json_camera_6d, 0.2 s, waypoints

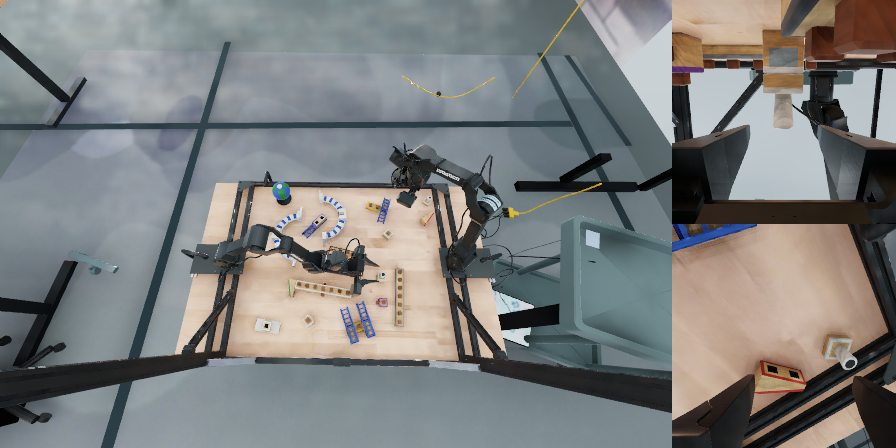R 323 -125 1045, 25 35 90, 55 -82 16, 54. L 153 189 976, 97 20 15, 12 -90 41, 54. Camera 1046, 0 -41 -91
{"right": {"position": [0.323, -0.125, 1.045], "rotation": [-0.798, -0.456, 0.394, 0.548, -0.820, 0.162], "gripper": 0.054}, "left": {"position": [0.153, 0.189, 0.976], "rotation": [-0.219, 0.383, 0.898, 0.120, -0.902, 0.414], "gripper": 0.054}}

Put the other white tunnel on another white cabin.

{"right": {"position": [0.348, -0.134, 1.070], "rotation": [-0.764, -0.453, 0.460, 0.587, -0.784, 0.203], "gripper": 0.055}, "left": {"position": [0.153, 0.189, 0.976], "rotation": [-0.218, 0.383, 0.898, 0.121, -0.902, 0.414], "gripper": 0.054}}
